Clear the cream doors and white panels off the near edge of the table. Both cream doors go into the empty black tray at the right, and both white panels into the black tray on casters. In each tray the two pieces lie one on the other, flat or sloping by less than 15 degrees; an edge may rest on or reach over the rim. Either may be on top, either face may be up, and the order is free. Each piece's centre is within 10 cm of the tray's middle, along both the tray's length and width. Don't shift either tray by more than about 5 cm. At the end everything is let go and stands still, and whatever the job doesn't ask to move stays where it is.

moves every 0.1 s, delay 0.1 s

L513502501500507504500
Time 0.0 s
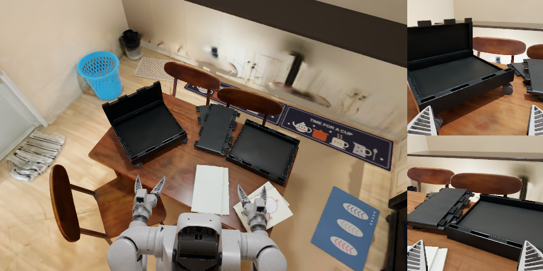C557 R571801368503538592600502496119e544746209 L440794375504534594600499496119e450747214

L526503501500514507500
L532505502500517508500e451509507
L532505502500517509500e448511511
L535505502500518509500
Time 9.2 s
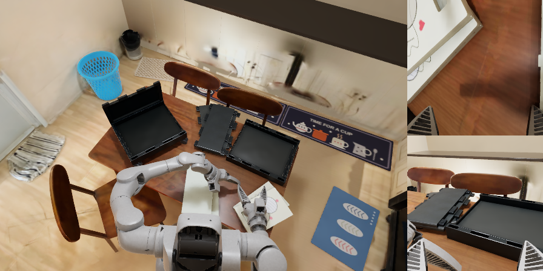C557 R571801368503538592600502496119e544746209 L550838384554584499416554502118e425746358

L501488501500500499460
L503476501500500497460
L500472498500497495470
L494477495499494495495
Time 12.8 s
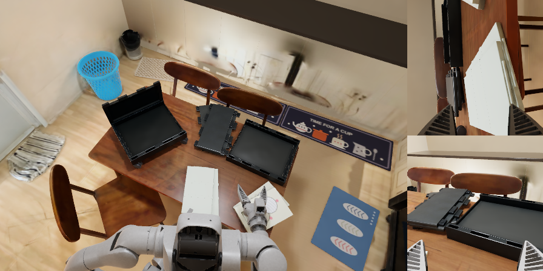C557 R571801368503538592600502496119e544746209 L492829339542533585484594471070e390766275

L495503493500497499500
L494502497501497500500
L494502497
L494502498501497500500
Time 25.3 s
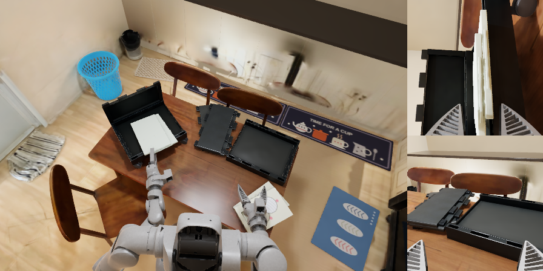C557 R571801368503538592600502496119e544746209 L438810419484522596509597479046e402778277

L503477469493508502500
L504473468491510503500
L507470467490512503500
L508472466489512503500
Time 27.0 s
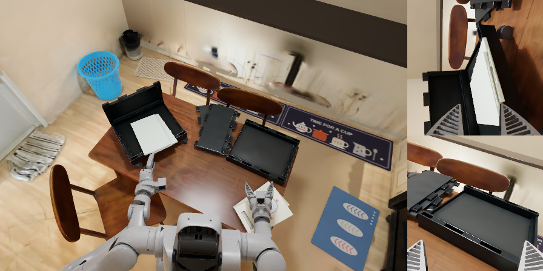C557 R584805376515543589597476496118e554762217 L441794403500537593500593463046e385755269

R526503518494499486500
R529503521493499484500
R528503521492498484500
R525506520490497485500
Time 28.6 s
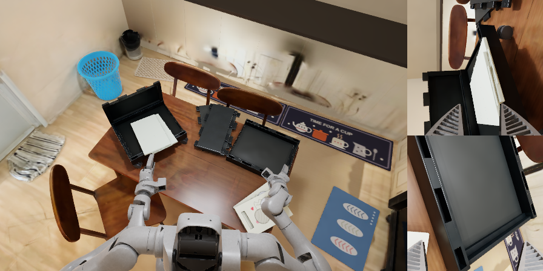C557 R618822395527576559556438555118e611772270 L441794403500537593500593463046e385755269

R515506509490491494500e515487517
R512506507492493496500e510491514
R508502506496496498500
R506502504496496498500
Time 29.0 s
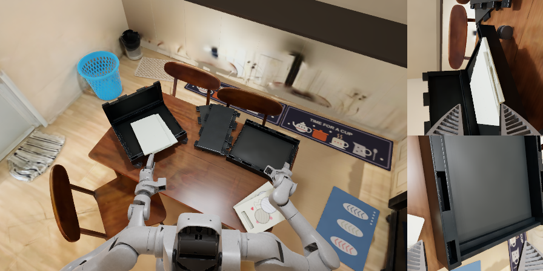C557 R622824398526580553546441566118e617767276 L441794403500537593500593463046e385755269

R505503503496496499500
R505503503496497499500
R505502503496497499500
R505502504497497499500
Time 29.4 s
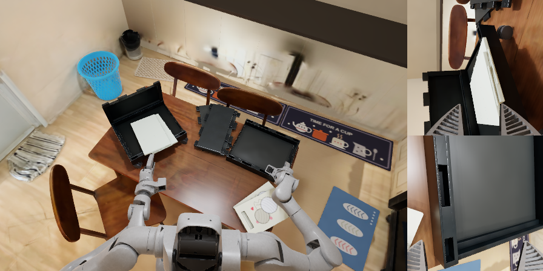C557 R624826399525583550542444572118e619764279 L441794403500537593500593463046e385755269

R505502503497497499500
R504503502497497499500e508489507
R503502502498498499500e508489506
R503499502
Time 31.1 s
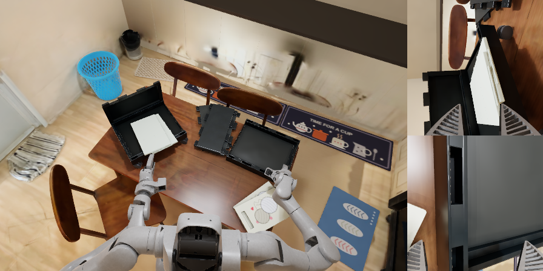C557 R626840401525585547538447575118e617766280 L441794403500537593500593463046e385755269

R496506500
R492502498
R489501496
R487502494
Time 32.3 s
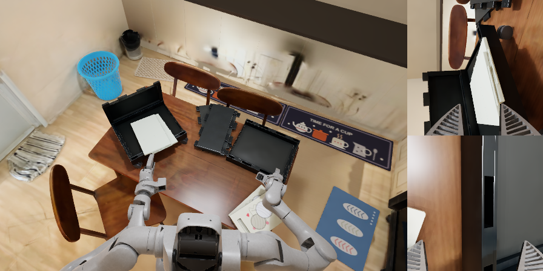C557 R613841395526584548538445575118e615769278 L441794403500537593500593463046e385755269

R488502494
R492503495
R492504495
R491504495
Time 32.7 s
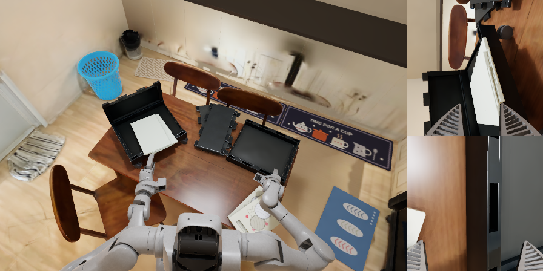C557 R612841394526583549538445575118e615770278 L441794403500537593500593463046e385755269

R490504494
R490503494
R490503495
R492503495e495505498
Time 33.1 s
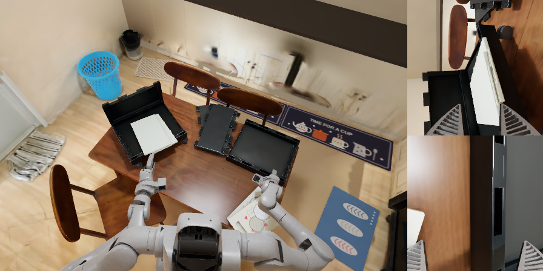C557 R609841393526584548538445575118e614770278 L441794403500537593500593463046e385755269

R495502497e495505498
R497503498
R498503497
R499503497
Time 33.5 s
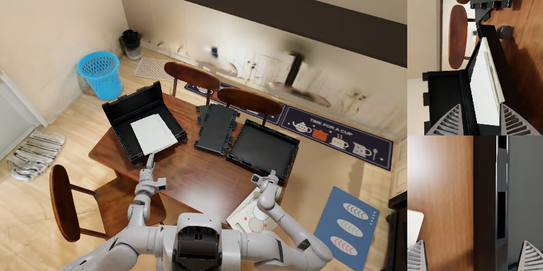C557 R608841393525584548538446575118e613771277 L441794403500537593500593463046e385755269

R499502497
R498502498
R498502498
R499502498
R499502499
R499502499
R499501499
R499501499
R499501499
R499501499
R499501499
R499501499
R499488499500499499460
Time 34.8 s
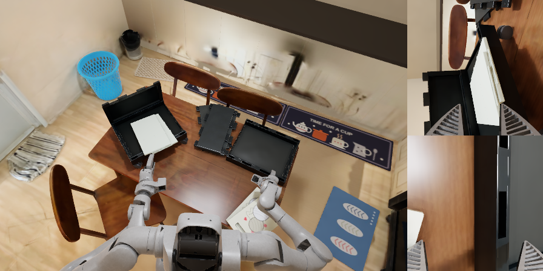C557 R608841392525584548538446575118e614771277 L441794403500537593500593463046e385755269

R500475499502499499460
R501467498505499497477
R498472490505499497500
R493482479505499497500
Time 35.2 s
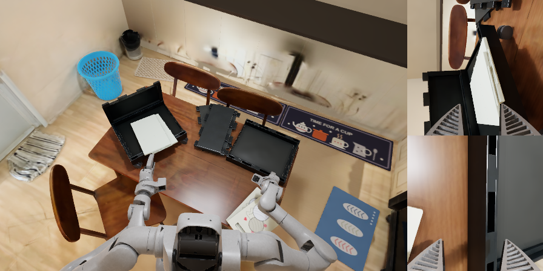C557 R607832390526582552536442573074e616767274 L441794403500537593500593463046e385755269

R489490470505499497500
R487495468504498497500
R487496468504498497500e488498458
R486497466505498497500e482500451
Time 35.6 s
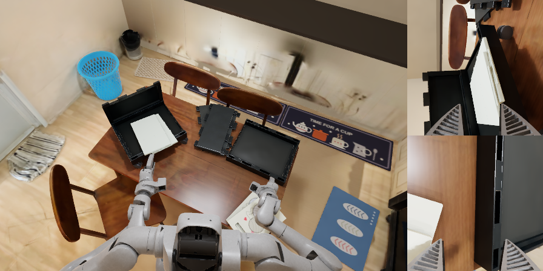C557 R604827380528576559531435569074e616764262 L441794403500537593500593463046e385755269

R482502461504498499500
R489501474
R489500475503499498500
R488495474506498497500e471490449
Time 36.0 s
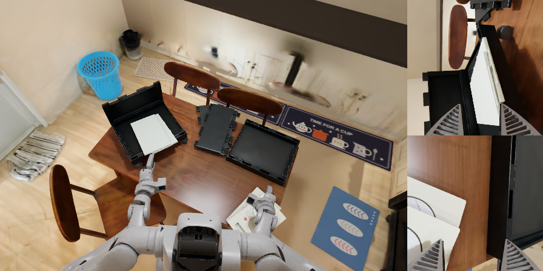C557 R598826367529571564527429565074e609761242 L441794403500537593500593463046e385755269

R485497465505498498500e461483437
R489502472
R489502473502499499500
R488497472505498497500e467469455
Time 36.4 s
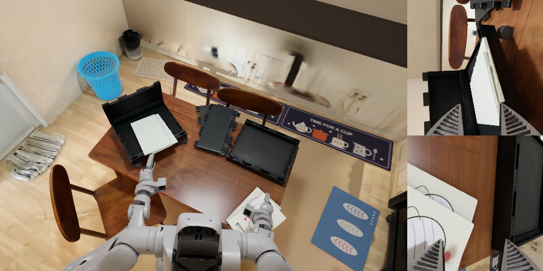C557 R595826358529567568525426563074e600754227 L441794403500537593500593463046e385755269

R485499464505498498500e462460451
R491503473
R491505472502500499500
R488501470505499497500
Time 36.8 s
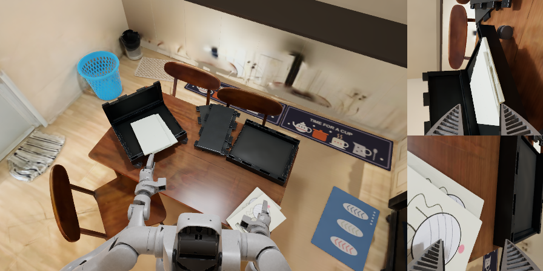C557 R590825347529562573522421558074e592742213 L441794403500537593500593463046e385755269

R485503463505498497500
R491503475503498498500
R491504475503499499500e486475489
R488501472505498498500e483474488
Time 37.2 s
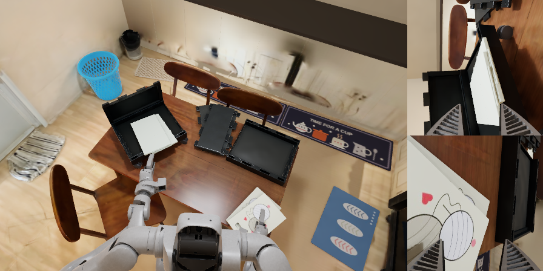C557 R586825336528556578518417553074e587730207 L441794403500537593500593463046e385755269

R485504464505498498500
R490504475503499498500
R491504476503499498500
R488501473506498497500
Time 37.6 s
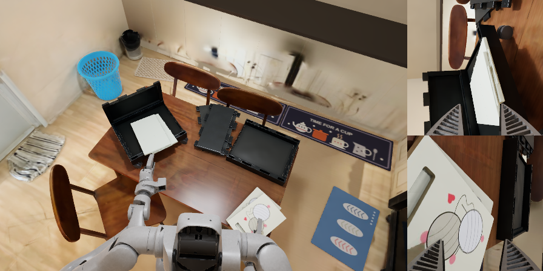C557 R582826325528550582515413548074e582722204 L441794403500537593500593463046e385755269

R485505466506498498500
R490504477504499499500
R490504478504498498500
R488503473506498497500
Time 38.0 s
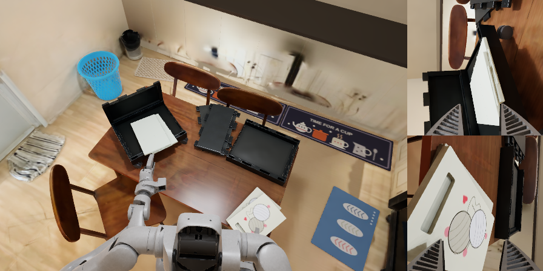C557 R577828314527543586512410541074e577720202 L441794403500537593500593463046e385755269

R486505469505498498500
R491502480504499499500
R493501485504499499500
R492501485505499499500e480502498
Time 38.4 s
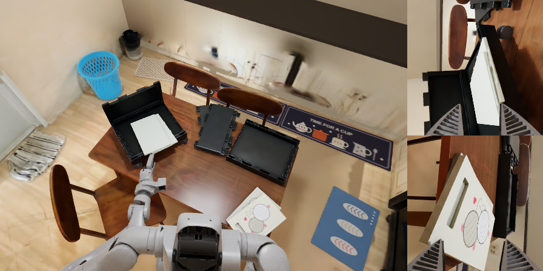C557 R573829304526538589510407537074e573720201 L441794403500537593500593463046e385755269

R492502486504499499500e478502498
R495500489503499499500
R496499491503499498500
R497499494503499498500e485501500
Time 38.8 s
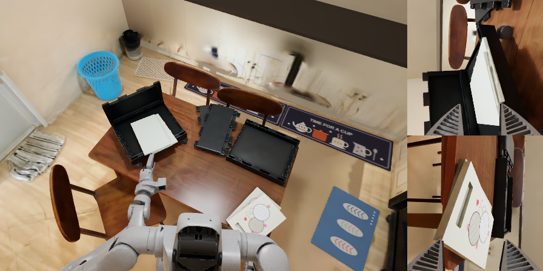C557 R571830298525534590508406533074e567720200 L441794403500537593500593463046e385755269

R497499497e483500500
R498499496
R498499495
R498498496502499499500
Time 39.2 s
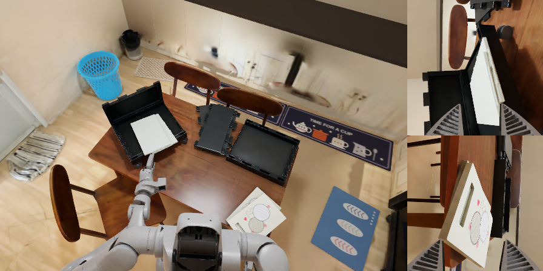C557 R570831296525533591508406532074e562721200 L441794403500537593500593463046e385755269

R498498497e486500500
R498499498e483500501
R499500498
hold
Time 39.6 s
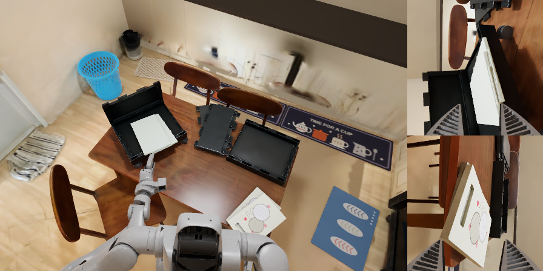C557 R569831295525532592508405531074e559721200 L441794403500537593500593463046e385755269

hold
hold
R501511503503500499500
R502524505504500499500
R504528510505500499500
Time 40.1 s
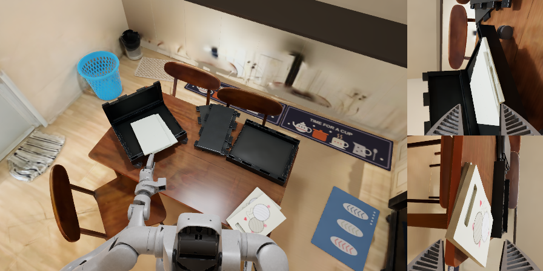C557 R569835294525530592507405529074e556726201 L441794403500537593500593463046e385755269

R505527513506500498500e467539514
R505521516505500499500e466533515
R502517515503502501500e479526513
R505509520503501499500
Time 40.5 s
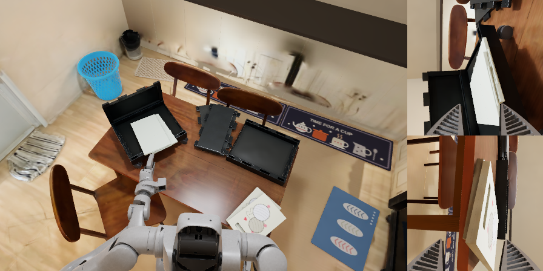C557 R571844299525524594505403524074e548738205 L441794403500537593500593463046e385755269

R506505522503501499500
R506502522503500499500
R505501519
R504501517502500499500
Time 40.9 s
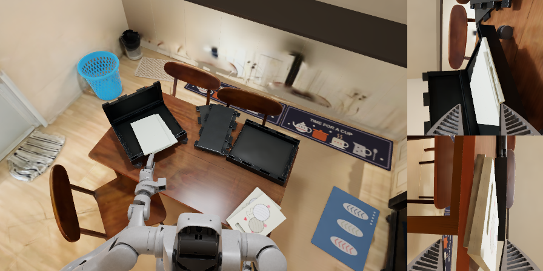C557 R573846305526522594505402522074e546743207 L441794403500537593500593463046e385755269

R503499512
R504499510
R504499509501500499500e492505505
R504498510e491506505
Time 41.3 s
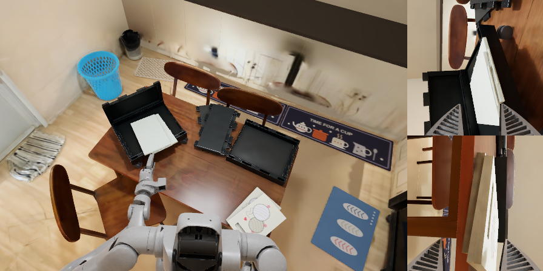C557 R574847309526521594504402521074e546745208 L441794403500537593500593463046e385755269

R501499509502500501500
R502499509
R502499509
R503499508
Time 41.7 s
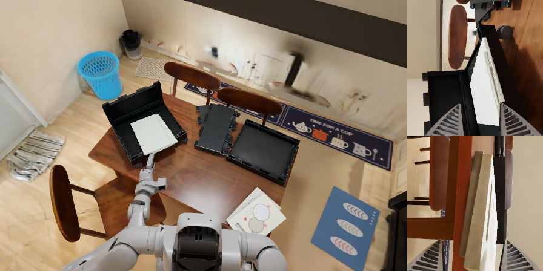C557 R574847311525520595505402520074e544746209 L441794403500537593500593463046e385755269

R503498507e494505504
R502498505e494505504
R500498504
R500499503
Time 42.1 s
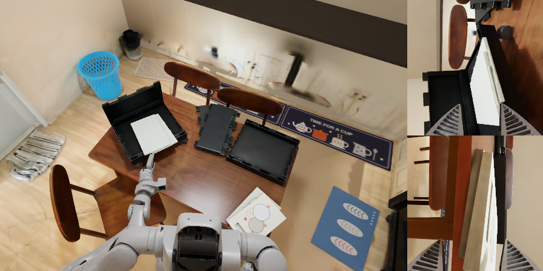C557 R575847312526520595505402520074e543747210 L441794403500537593500593463046e385755269

R500498503
R500498503
R500499503
R500499502
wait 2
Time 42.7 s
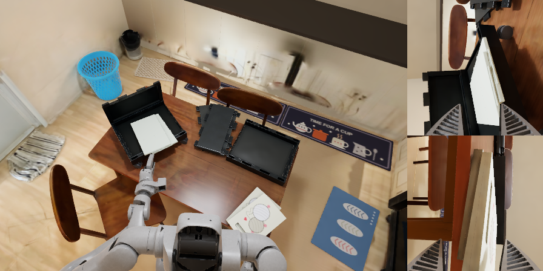C557 R574847312526520595505402519074e543747210 L441794403500537593500593463046e385755269

hold
R500499500501500499460
R500500500501500499460
R500501500500500500460
R501501500500500500465
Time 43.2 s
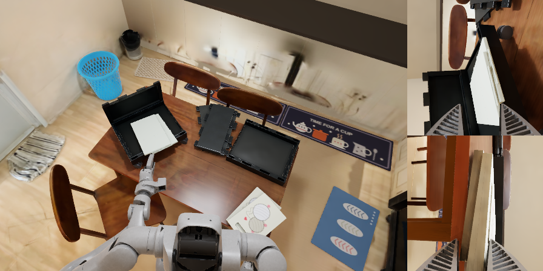C557 R574846313526519595504402518036e543748210 L441794403500537593500593463046e385755269

R501501499500500500465
R501501499500500500465
R501492499
R500484500
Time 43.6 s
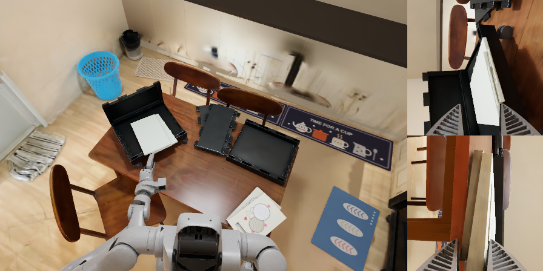C557 R574846313525518595504402518035e543746209 L441794403500537593500593463046e385755269

R502475506
R503470511
R504463518502500499490
R505461521
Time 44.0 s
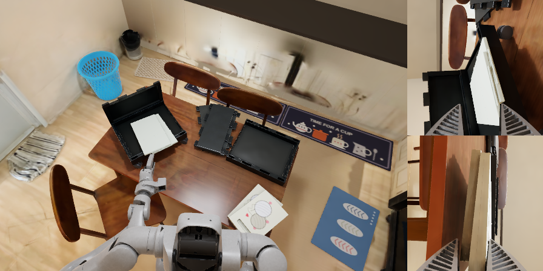C557 R576835318526518595504402518034e543739207 L441794403500537593500593463046e385755269

R506461524502500499490
R506460524503500499490
R503475513
R500490504
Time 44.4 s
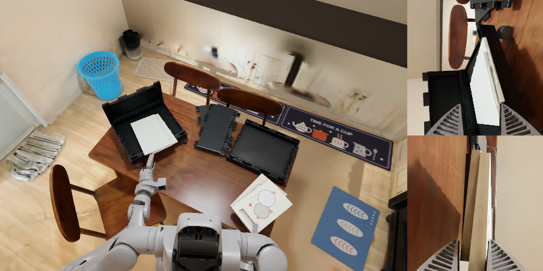C557 R578822326526515595504401515034e543734205 L441794403500537593500593463046e385755269

R499498500
R499497500
R499497500
R499497501
R499497501
R499498500
hold
